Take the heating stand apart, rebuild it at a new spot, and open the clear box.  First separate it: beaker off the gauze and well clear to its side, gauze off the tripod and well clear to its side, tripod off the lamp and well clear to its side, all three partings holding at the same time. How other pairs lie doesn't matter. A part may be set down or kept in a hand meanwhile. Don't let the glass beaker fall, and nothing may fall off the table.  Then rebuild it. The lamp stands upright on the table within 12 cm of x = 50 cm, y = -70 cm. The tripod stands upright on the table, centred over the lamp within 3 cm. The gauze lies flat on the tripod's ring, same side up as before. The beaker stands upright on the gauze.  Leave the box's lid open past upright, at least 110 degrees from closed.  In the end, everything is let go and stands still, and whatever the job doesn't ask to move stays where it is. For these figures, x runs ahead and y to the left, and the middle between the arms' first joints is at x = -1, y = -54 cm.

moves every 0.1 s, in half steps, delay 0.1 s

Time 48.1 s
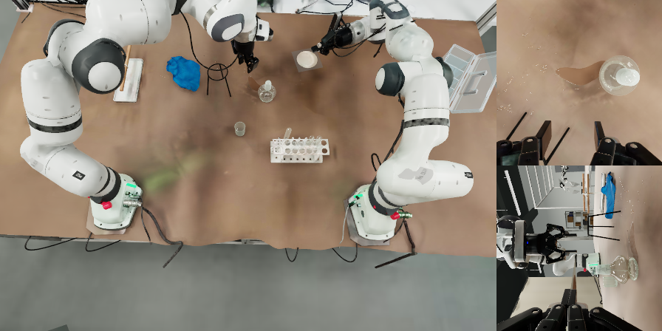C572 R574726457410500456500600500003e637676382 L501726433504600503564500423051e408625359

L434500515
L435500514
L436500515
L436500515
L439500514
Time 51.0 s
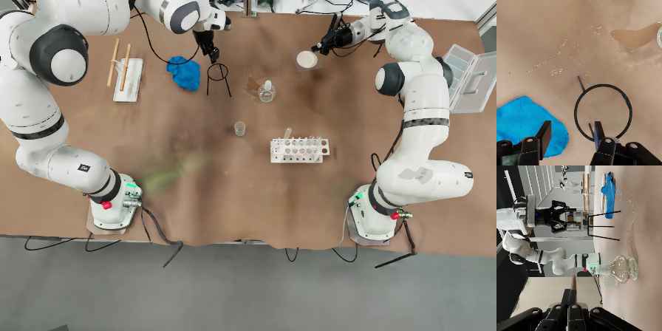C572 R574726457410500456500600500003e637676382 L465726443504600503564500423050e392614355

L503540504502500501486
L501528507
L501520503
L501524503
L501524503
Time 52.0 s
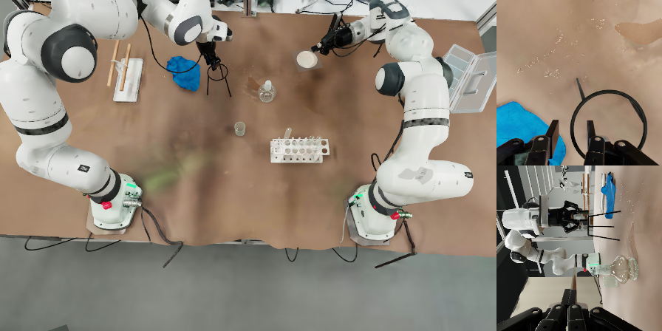C572 R574726457410500456500600500003e637676382 L466738443504600503564500423034e394618359

L501508503
L501506503
L501504503
hold
hold
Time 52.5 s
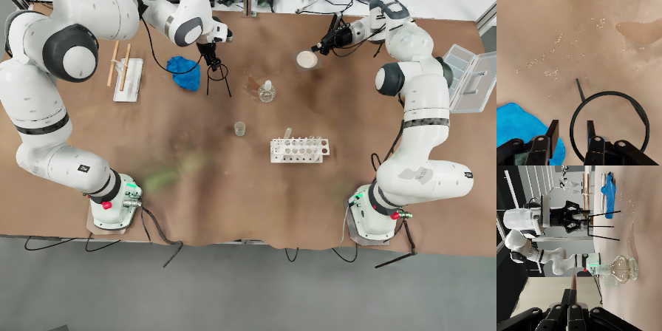C572 R574726457410500456500600500003e637676382 L466739443504600503564500423034e394619360

hold
hold
hold
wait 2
L500500500500500500466
L500500500500500500466
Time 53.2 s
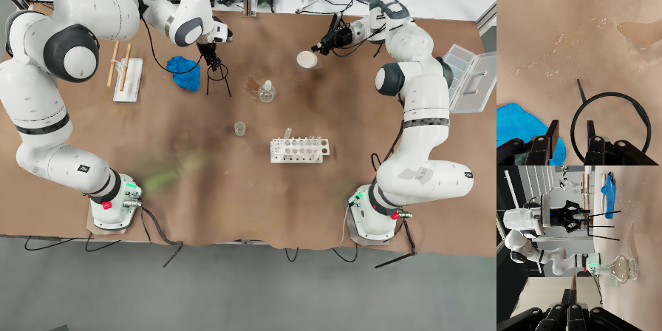C572 R574726457410500456500600500003e637676382 L466739444504600504564500423033e394619360

L500500500500500500469
L500500500500500500479
L500500500500500500490
L500500500500500500494
L502478501500500500494
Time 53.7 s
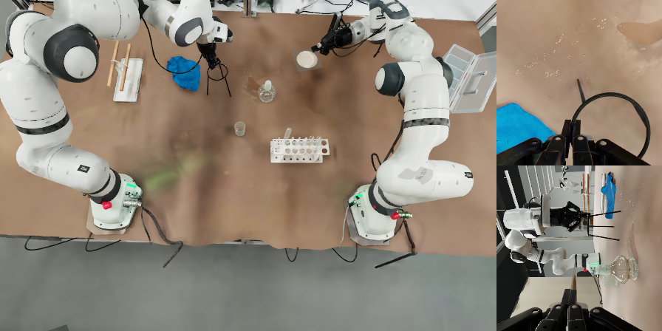C572 R574726457410500456500600500003e637676382 L466739444504600504564500423006e394618360

L504454500500500500494
L527428491
L548420484
L570424482
L575426485
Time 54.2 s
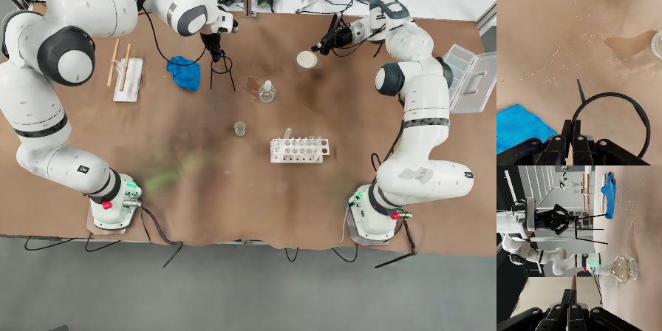C572 R574726457410500456500600500003e637676382 L473725442504600504564501423006e395616356

L580426485
L580426485
L569442488
L559458490
L561482491
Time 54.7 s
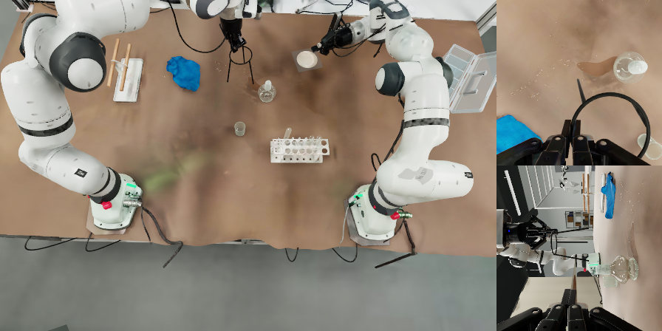C572 R574726457410500456500600500003e637676382 L493707439504600504564501423006e403620356

L566492489
L570502486
L562504489
L539500495
L529498497
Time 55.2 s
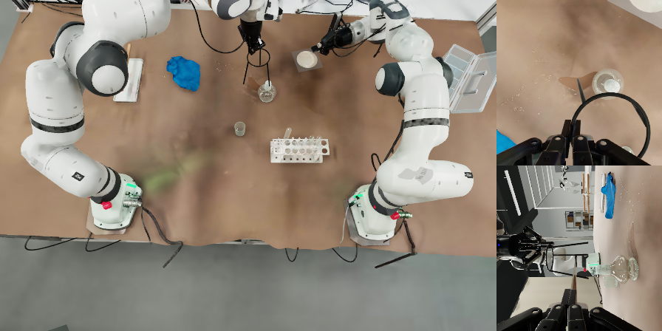C572 R574726457410500456500600500003e637676382 L510707435504600504564500423006e412628359

L526498498
L532502494
L527502496
L519498498
L509496500
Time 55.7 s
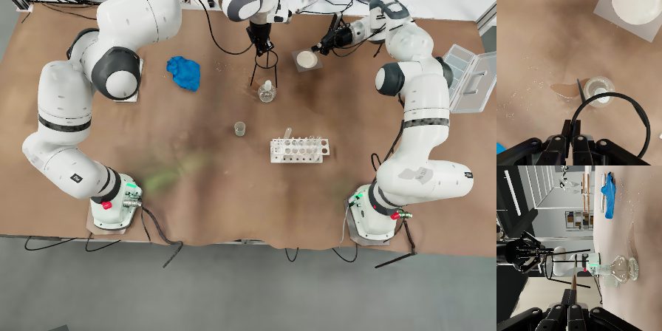C572 R574726457410500456500600500003e637676382 L517708434504600504564500423006e417633360

L508498497
L510498498
L515498497
L515500497
L512500499
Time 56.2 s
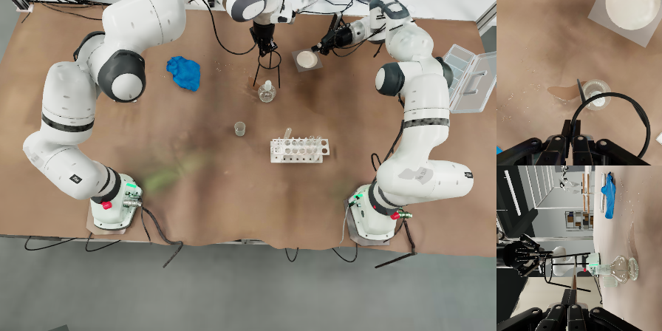C572 R574726457410500456500600500003e637676382 L520708434504600504564500423006e420636361

L504498500
L500496500
L498496499
L498496499
L498496499
hold
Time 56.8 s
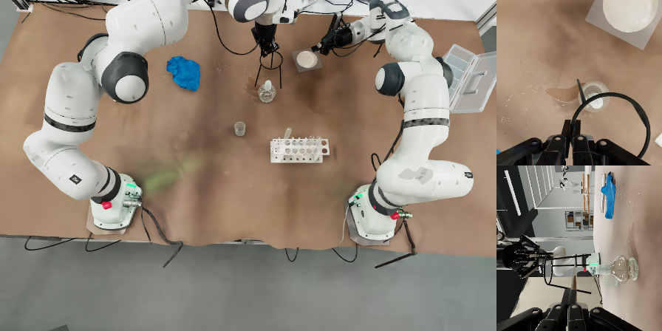C572 R574726457410500456500600500003e637676382 L521708434504600504564501423006e421638361

hold
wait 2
L501522498
L501546498
L503568499
L504570500
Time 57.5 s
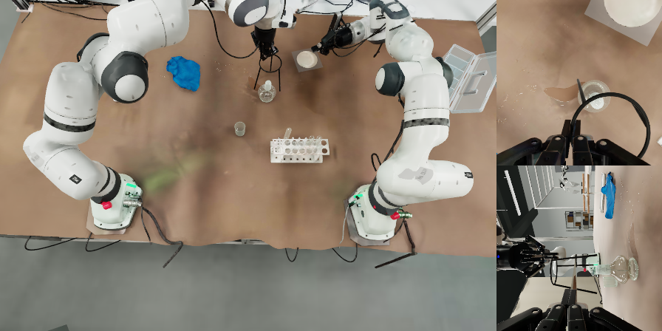C572 R574726457410500456500600500003e637676382 L521714433503600503564500423006e421638361

L503568499
L502560501
L501540503
L503530504
L502528501
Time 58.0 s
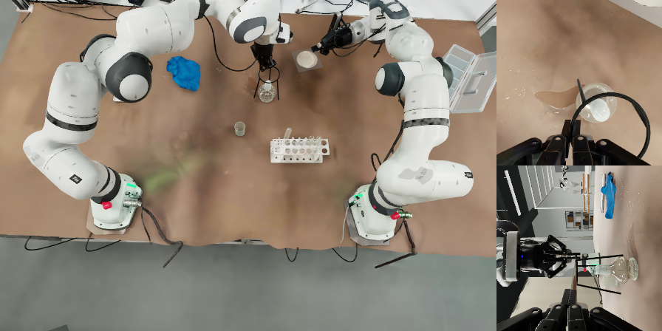C572 R574726457410500456500600500003e637676382 L521729433504600503564500423006e421640363

L502534501
L503528504
L503518504
L502514501
L502516501
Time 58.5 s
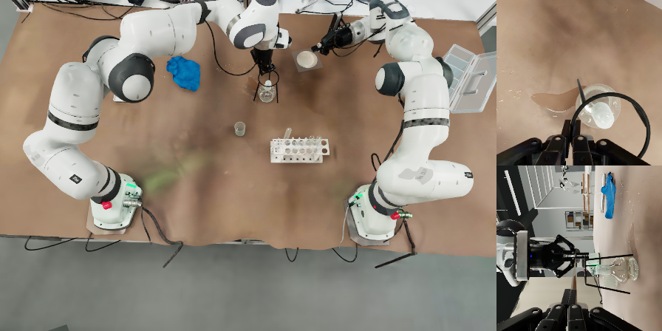C572 R574726457410500456500600500003e637676382 L521735433504600503564500423006e421642364

L502516501
L504512502
L504510502
L503508504
L503506504
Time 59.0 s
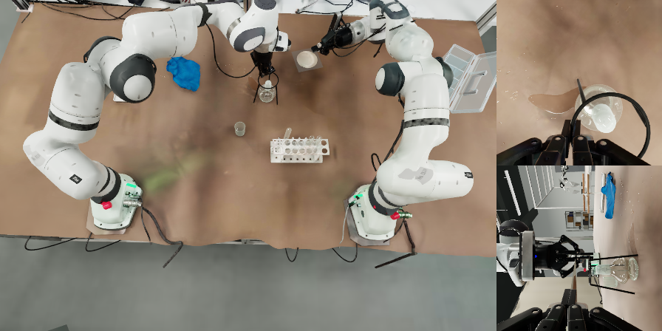C572 R574726457410500456500600500003e637676382 L521738433504600503564500423006e422643364

L504502502
hold
hold
hold
hold
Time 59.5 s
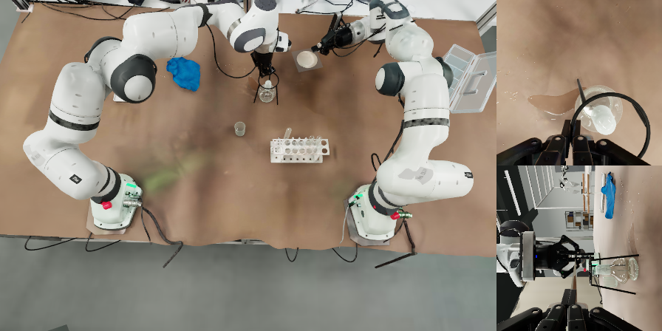C572 R574726457410500456500600500003e637676382 L521739433504600503564500423006e422643364

hold
L500500500500500500540
L500498500500500500540
L500476500500500500540
L498454499500500500540
L489444478497500501540
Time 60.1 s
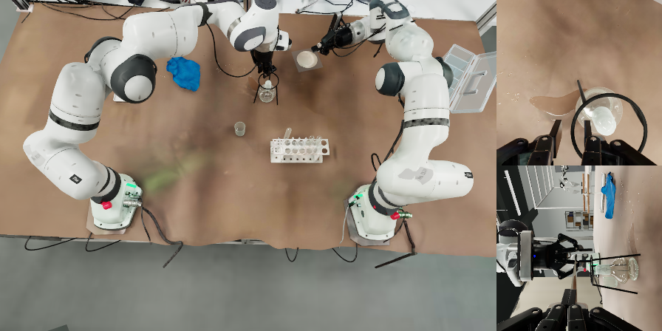C572 R574726457410500456500600500003e637676382 L521736434504600504564501423033e421642364

L482450461497502501538
L473480443498502499528
L469498437500500500519
L466512431498500499509
L469508433
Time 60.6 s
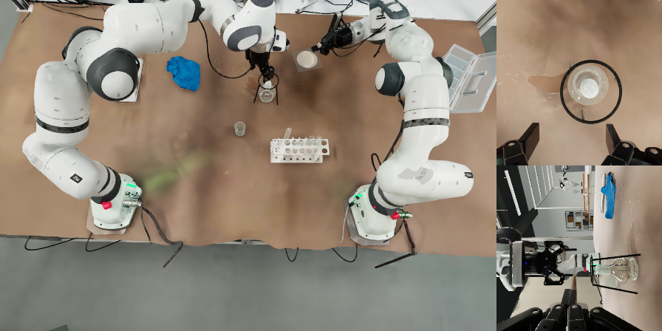C572 R574726457410500456500600500003e637676382 L516728422503600503563501423075e416629358

L468504434
L467504433
R479502489 L467508433
R459504479 L467512433
R439504471 L468516436
